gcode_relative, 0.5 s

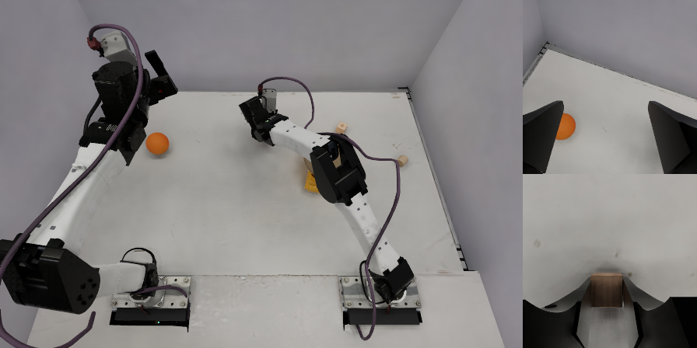R 534 2 26, 74 -8 -66, -10 -99 1, 30. L 435 293 352, 96 19 -19, 23 -95 22, 92. Camera -115 15 870, 49 0 -87, 0 -100 0

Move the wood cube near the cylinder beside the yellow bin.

T1 G91 G1 X-40.1 Y-21.5 Z10.2 A0.0 B-0.3 C4.4 S17.9
